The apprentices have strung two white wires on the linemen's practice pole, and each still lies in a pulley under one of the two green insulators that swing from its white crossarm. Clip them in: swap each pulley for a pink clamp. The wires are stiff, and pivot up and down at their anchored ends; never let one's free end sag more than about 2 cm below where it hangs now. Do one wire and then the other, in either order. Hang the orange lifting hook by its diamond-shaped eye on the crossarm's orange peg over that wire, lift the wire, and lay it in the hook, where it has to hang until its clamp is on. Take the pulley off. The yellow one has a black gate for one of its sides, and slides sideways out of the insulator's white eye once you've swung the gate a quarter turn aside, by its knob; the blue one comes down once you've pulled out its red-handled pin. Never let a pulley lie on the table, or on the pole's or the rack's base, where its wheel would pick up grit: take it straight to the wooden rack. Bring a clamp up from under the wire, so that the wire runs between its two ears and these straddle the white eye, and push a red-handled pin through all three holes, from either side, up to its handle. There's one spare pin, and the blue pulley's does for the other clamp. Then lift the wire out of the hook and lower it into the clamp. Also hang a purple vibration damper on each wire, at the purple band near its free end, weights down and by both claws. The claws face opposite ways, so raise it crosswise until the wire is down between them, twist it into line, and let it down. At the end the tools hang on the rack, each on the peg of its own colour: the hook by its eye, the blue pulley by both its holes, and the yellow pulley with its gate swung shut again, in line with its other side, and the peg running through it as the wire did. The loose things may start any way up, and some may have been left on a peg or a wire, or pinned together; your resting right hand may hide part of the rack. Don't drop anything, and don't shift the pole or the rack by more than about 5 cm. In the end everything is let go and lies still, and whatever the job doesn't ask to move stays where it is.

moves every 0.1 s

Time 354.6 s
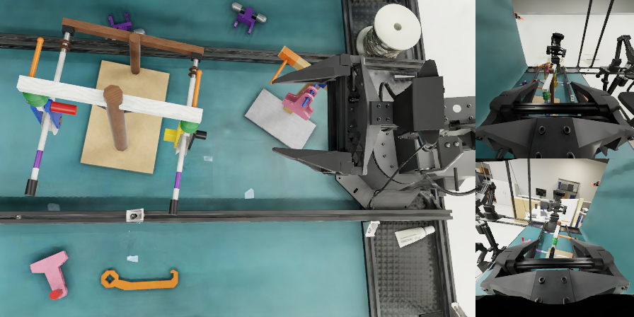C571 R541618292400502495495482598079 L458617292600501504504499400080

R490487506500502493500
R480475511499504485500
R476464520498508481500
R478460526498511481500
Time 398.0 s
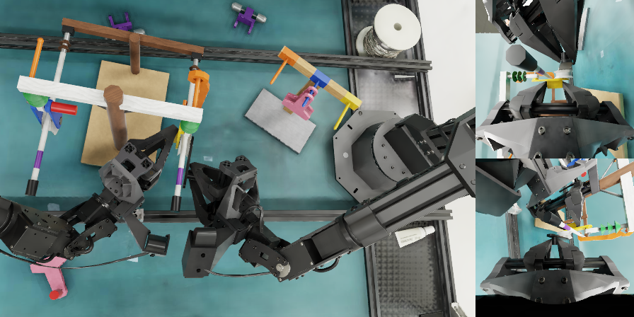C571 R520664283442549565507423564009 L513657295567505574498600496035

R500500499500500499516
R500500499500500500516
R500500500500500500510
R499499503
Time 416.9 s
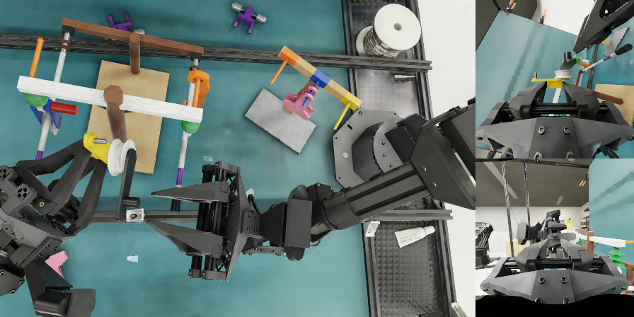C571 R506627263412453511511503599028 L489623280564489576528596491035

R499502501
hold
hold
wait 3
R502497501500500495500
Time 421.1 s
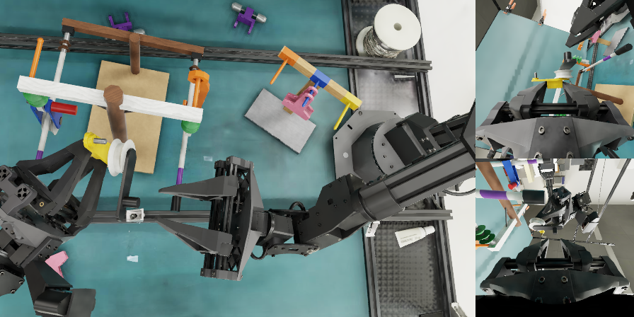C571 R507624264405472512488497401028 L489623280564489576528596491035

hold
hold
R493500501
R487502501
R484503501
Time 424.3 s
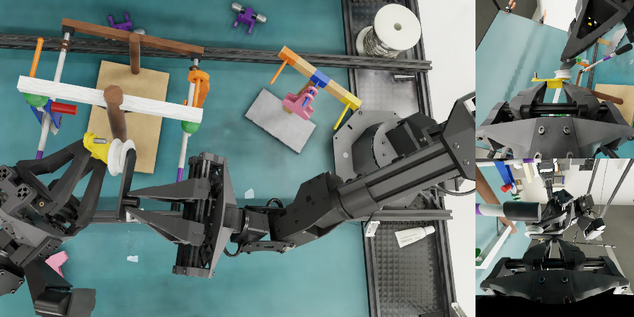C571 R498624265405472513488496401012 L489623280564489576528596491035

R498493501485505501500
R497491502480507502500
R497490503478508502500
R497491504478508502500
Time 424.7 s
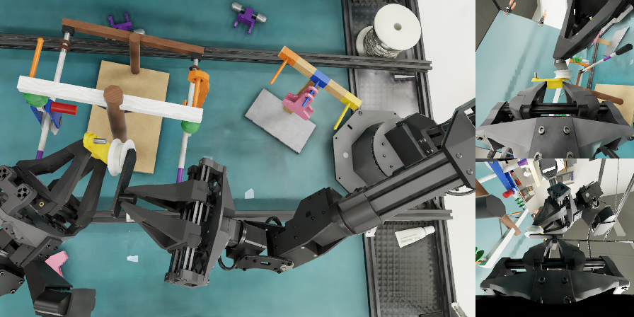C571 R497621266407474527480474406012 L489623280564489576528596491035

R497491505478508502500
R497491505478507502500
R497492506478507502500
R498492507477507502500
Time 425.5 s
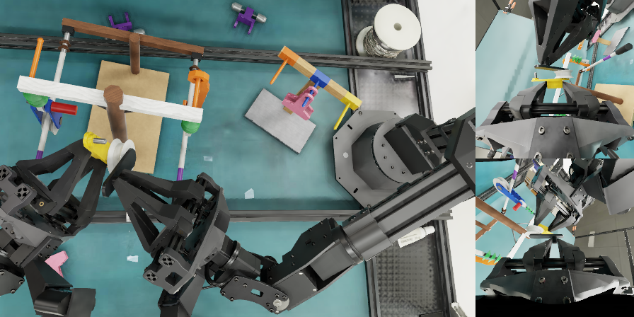C571 R496616270416490554467430436012 L489623280564489576528596491035

R499494509476507502500
R499494509476507502500
R500493510476507502500
R500494511476507502500
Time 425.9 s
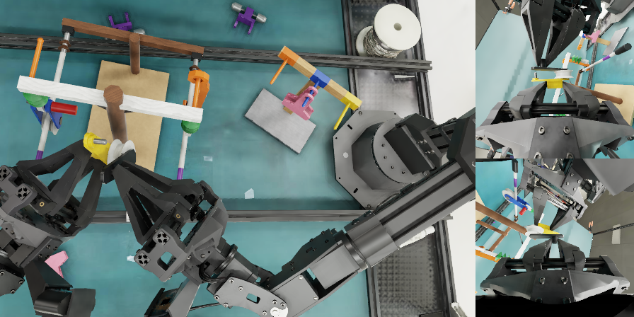C571 R495614272422503562464416459012 L489623280564489576527596491035

R500494512475507503500
R500496510483505503500
R500496509484505502500
R500496510483505502500
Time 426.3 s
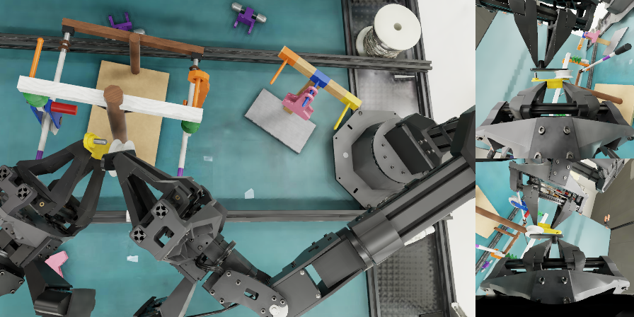C571 R495613275426514566464409478012 L489623280564489576527596491035

R500497509484505502500
R500497510483505503500
R501497511481506503500
R500498510483505502500
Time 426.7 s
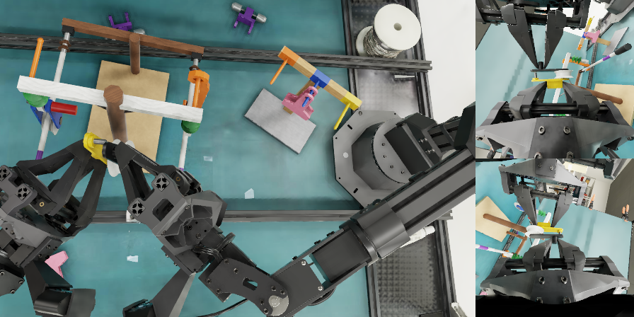C571 R496613277430524567465406497012 L489623280564489576528596491035

R500499507489503502500
R500498505494501502500
R500499503497501501500
R500499503497501501500
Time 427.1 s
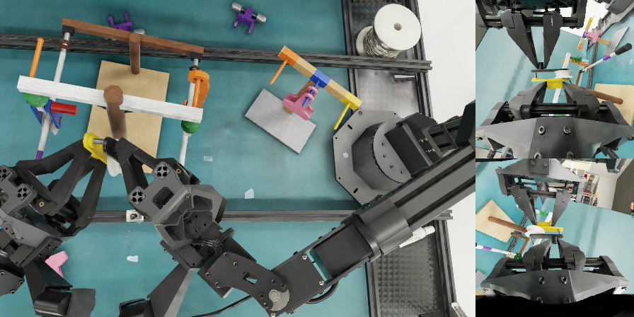C571 R496613278431527567466406502012 L489623280564489576528596491035

R500499503
R500499502
R500499502
R500499502
R500498502498500501490
R500497503
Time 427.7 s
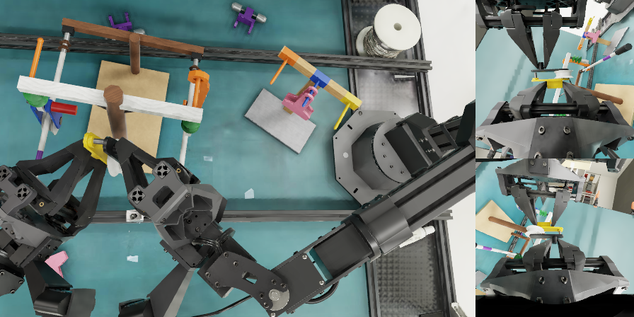C571 R496613278431527567466406503012 L489623280564489576528596491035

R500497503
R500497503
R500497503
R500497503
R500497503 L501500500500500500516
R500497503 L500500500500500500516
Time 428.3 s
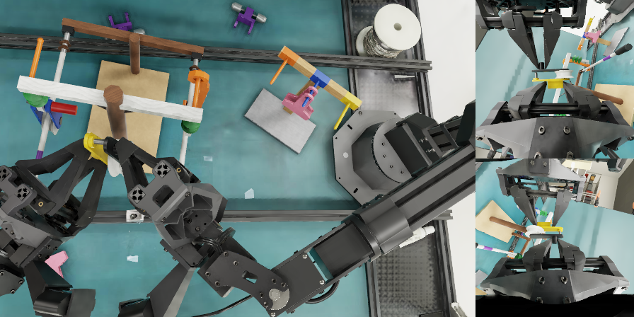C571 R496613278431528567465406504012 L489623280564488576528596491044

R500497503 L500501501500500500511
R499494501 L500502501
R500494500 L500503501
R500495500 L500502501
R500494500 L500503501
R500494500 L500503501
R500494500 L500503501
R500494500 L495503495
R500494500 L491505489
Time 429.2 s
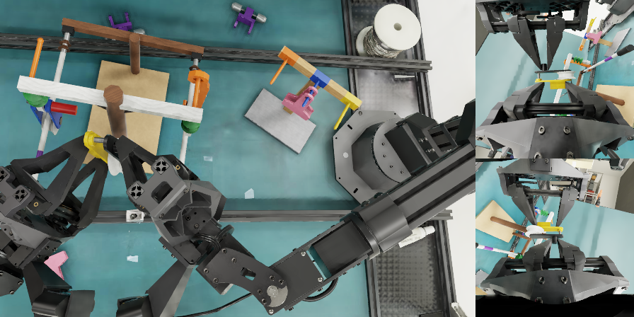C571 R496613279431529567465406505011 L489622279564487576529595492050

R500494500 L488505486
R501495500 L491505489
R500496500 L492506491
R500496500 L493508494
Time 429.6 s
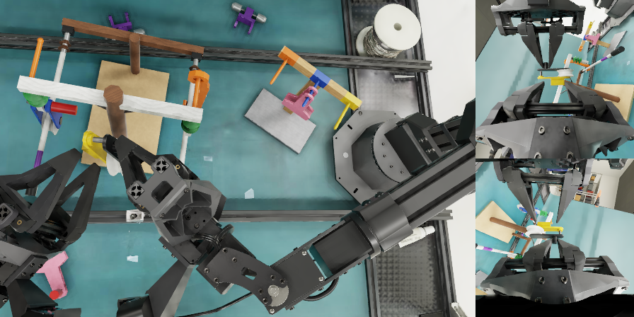C571 R496613279431528567466406505011 L486622275564486575530595492050

R501497500 L493508495
R501497500 L493508494
R501496500 L493508495
R501496500 L493509494
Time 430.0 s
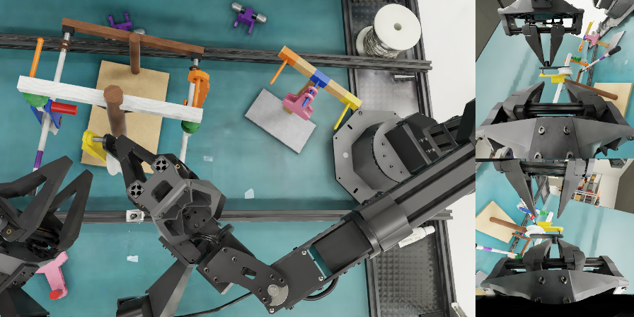C571 R496613279431528567466406505011 L484622273564486576530595492050

R501496500 L494509496
R501498499 L496509498
R500497499 L498509500
R500497499 L499509501499499503500
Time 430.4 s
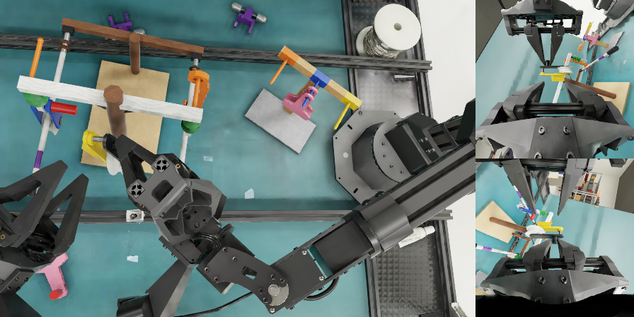C571 R496613279431528567466406505011 L483622272564487576530595491050

R501498499 L499509501499499503500
R501498499 L499507500
R500497499 L499507499
R500497499 L500507500
R501498499 L500506500
R501498499 L500506500
R500497499 L500506500
R500497499 L500506500
R501498499 L500506500
R501498499 L500506500
R500497499 L500506500
R500497499 L500506500
R501498499 L500506500
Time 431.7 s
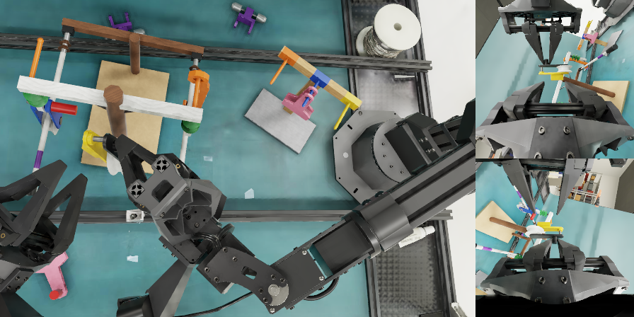C571 R496613279431528567466406505011 L483623272564488576529595491050

R501498499 L500506500
R500497499 L500504499
R500497499 L500505499
R501498499 L500504500
R500498499 L500504500
R500497499 L500505500
R501498499 L500504500
R501498499 L500503499
R500497499 L500503500
R503496497 L500510491502500508500
R506496495 L499516483504500516500
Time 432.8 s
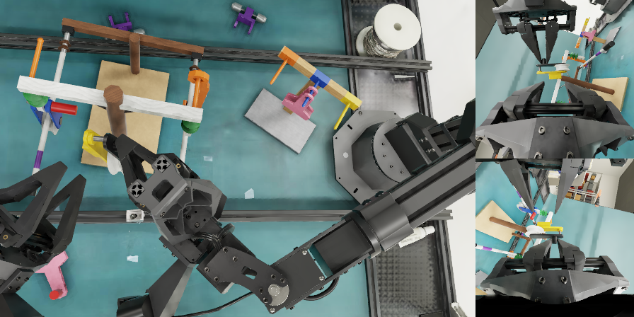C571 R496613279431528567466406505011 L482625271564491576523597493050

R508494493 L499519476505501520500
R509495490 L499518473504501520500
R520503490500502501490 L499517476504500518500
R532510493500505502490 L500514479503500516500
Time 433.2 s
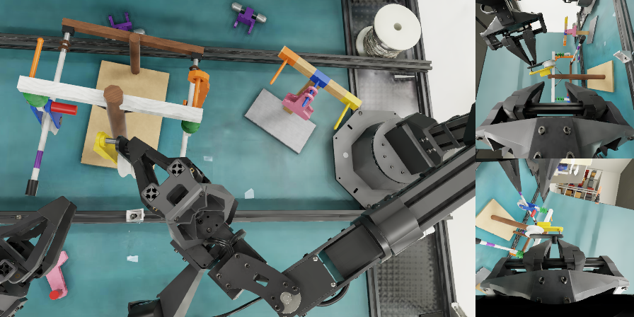C571 R500612278433528569467406506011 L481631263565501576499600500050

R537513495501506503490 L500512481502500514500
R538516496501506503490 L500511483502500513500
R538517499502506504490 L500511483503500513500
R539518500502506504490 L499511482503501513500
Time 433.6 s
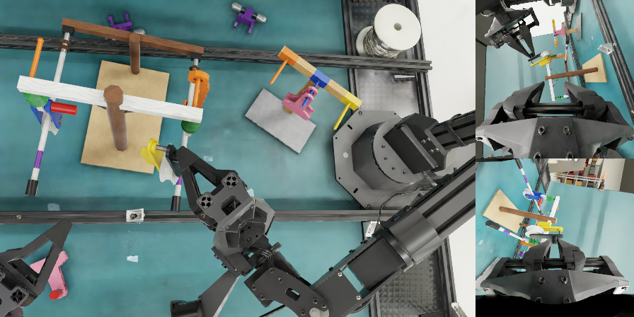C571 R513618278438525575473404509011 L480635257565508576482598505050

R526512499502503502490 L500506487501500508500
R526513500502503503490 L500506487501500508493
R531517502502505504490 L500508486502500511493
R538521502502506504490 L499510484502500513500
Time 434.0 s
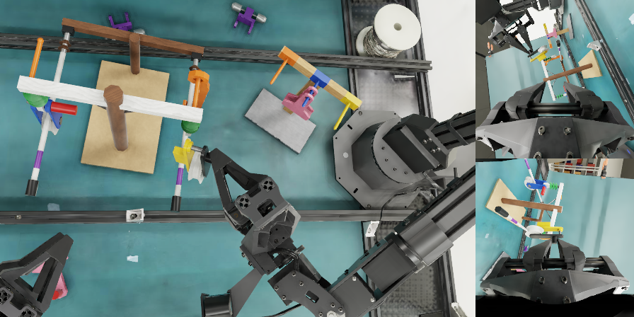C571 R523623279442521579479403510011 L480638253563514576469595509044

R527515499502503502490 L499507487501501508500
R527514501502503502490 L499507488501501508500
R532516503502504503490 L499509487502500511500
R538520503503505504490 L498511484502500513500
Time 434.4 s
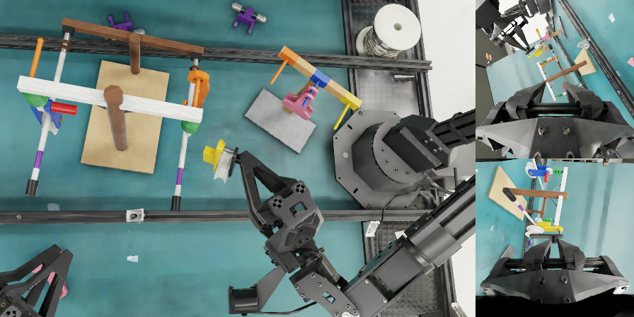C571 R534627280446518582484402511011 L479642249562519576457589512043

R527515501503503502490 L499507488501500508500
R528514502503503502490 L499506488501501508494
R532517503502505503490 L498508487502501511494
R538520503503506503490 L497510485502501513500
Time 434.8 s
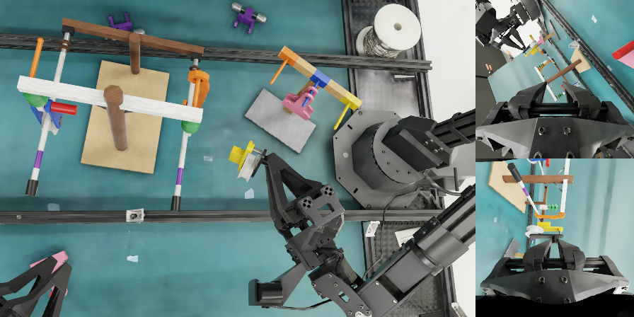C571 R544632281450515585490401511011 L478645246560524577446582516038

R528515502503503501490 L498507488501500508500
R528516503504503501490 L498507488501500508500
R532518505504505503490 L499508487502500511500
R538521506504506503490 L498509484502501513500
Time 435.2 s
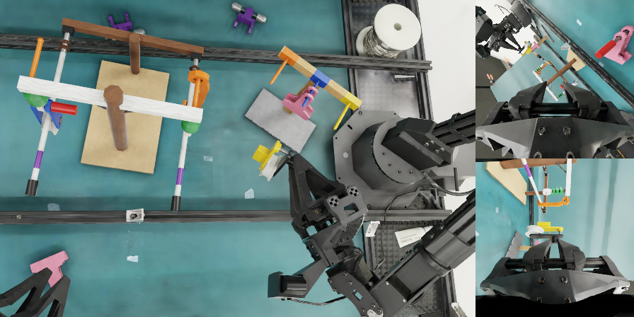C571 R554637282454513588495401512011 L476648242556529577436574519038

R528516504505503501490 L498506488501501508500
R528515506505503501490 L498506487501501508495
R533516510505504502490 L498507486502501511495
R539517511505505502490 L498509484502501513500
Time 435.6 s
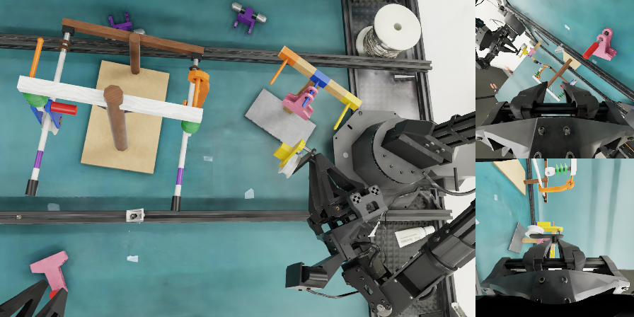C571 R565642285459511590500401513011 L475651238553533578427564522034

R528512508506503501490 L499505488501500509500
R526509514506503500490 L498507485502500511500
R528508522506503500490 L497511481503500516500
R522505517505502500490 L495514478503501519500
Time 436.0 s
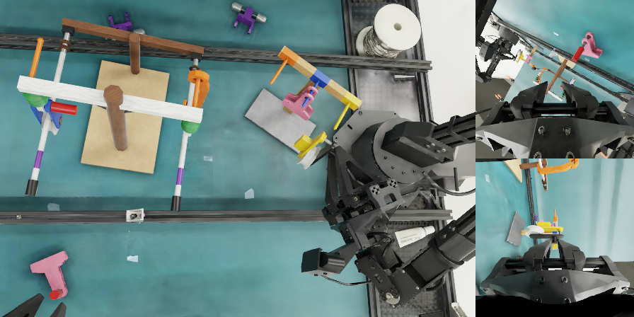C571 R573645289462509592503401511011 L474655233547538579417550526033

R512502509504501499490 L494514477503502520500
R505500504504500499490 L492515478503502520500
R504500503504500499490 L492516479503502520500
R503500503504500500490 L490518481503502521500
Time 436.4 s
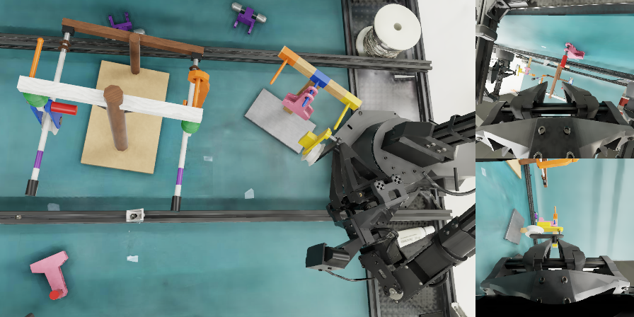C571 R575645290463509592503401511011 L471662226539544581408525530033

R503500502504500500490 L489518482502503521500
R503500502504499500490 L493511488501502513500
R503500502504500499490 L494511492501502511500
R503500502504500499490 L495511495501502512500
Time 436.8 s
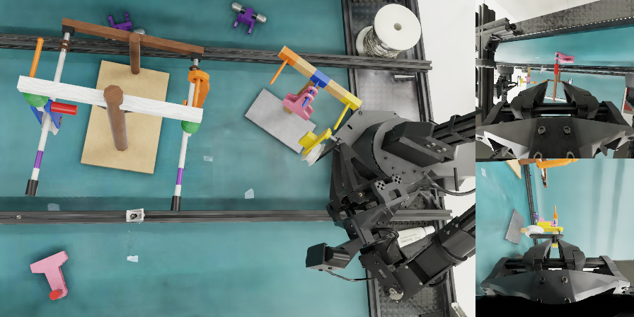C571 R575645290463509592503401511011 L468667223533547582406507534033

R503500502504500499490 L497510496500501510500
R503500503504500499490 L500506500499501505500
R503500503505499499490 L502503504
R503500503505499499490 L504503507
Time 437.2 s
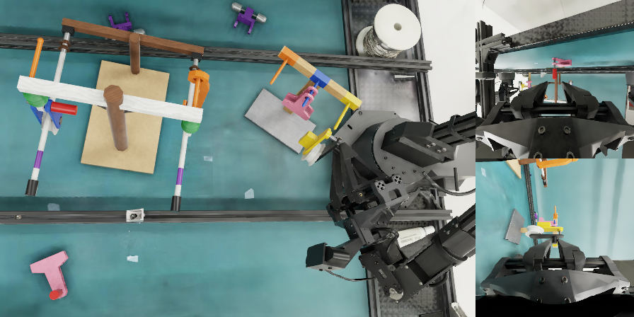C571 R575645290463509592503401511011 L467671223531548582406501535033

R502500502504499499490 L504502508
R502500502504500499490 L504500509
R502500501504500499490 L505500510
R502500501504499499490 L505498508
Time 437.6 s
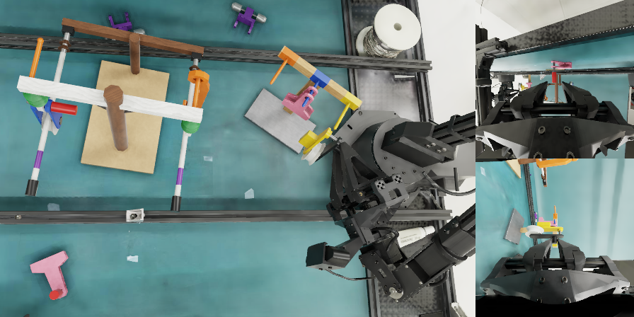C571 R575645290463509592503401511011 L468673225531548582407499535033

R502500501504499499490 L504496506
R502500502504500499490 L503494503
R503500502504500499490 L503492502
R502500501504499499490 L502492501
R502500501504499499490 L502492501
R502500502504500499490 L502492501
R502500502504500499490 L502492501
R502500501504499499490 L502492501
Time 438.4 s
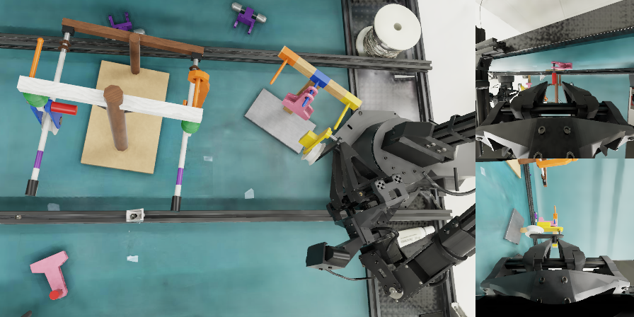C571 R575645290463509592503401511011 L468673226531548582406500535033

R502500501504499499490 L502493501
R502500501504499499490 L502495501
R502500501504500499490 L501498501
R502500502504500499490
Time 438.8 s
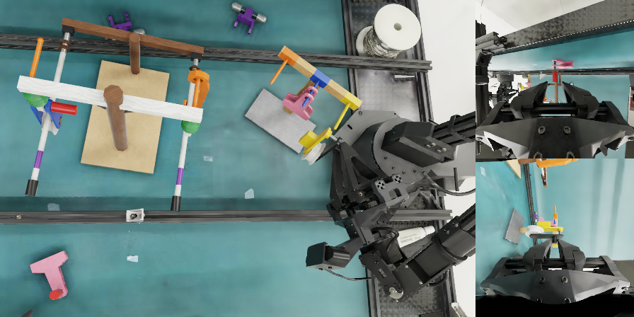C571 R575645290463509592503401511011 L469672227531549582406501535033

R502500501504499499490
R502500501504499499490
R502500502504500499490
R502500502504500499490
R502500501504499499490
R503500502504500499490
R502500501504500499490
R502500501504499499490
R502500501504499499490
R502500502504500499490
R502500502504500499490
R502500501504499499490
R502500501504499499490
R502500502504500499490
R502500502504500499490
R502500501504499499490
R502500501504499499490
R502500502504500499490
R503500502504500499490
R502500501504499499490
R502500502504500499490
R502500502504500499490
R502500501504499499490
R502500501504499499490
R502500502504500499490
R502500502504500499490
R502500501504499499490
R502500501504499499490
R502500501504500499490
R503500502504500499490
R502500501504499499490
R502500501504499499490
R502500501504500499490
R502500501504500499490
R502500502504500499490
R502500501504499499490
R502500501504499499490
R502500501504500499490
R502500502504500499490
R502500501504499499490
R502500501504499499490
R502500502504500499490
R502500502504500499490
R502500501504499499490
R502500501504499499490
R505500505505500499490 L503504508
R507500508506499499490 L505507517
R509500511507499499490 L506508519
R510500512507499499490 L507507519
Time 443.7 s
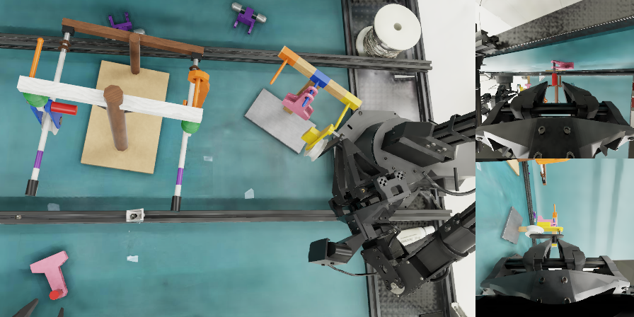C571 R577645292462507592502400509011 L470674231531549581406500535033

R512500515506500499490 L505507515
R513501518505500499490 L504506513
R514501520504500500490 L502504508
R513501520504499499490 L501502504
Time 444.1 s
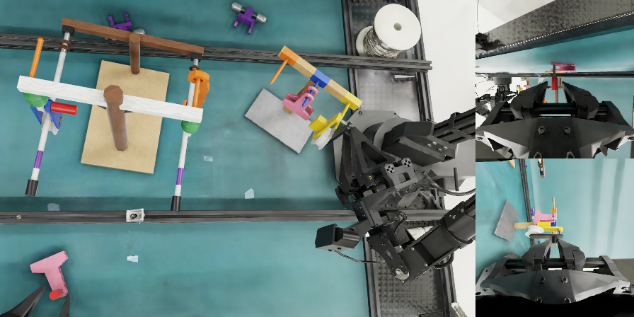C571 R580646298463506593503400508011 L472676235531549581406500535033

R510500514504499499490
R509500513504500499490
R508500512504500499490
R508500512504500499490
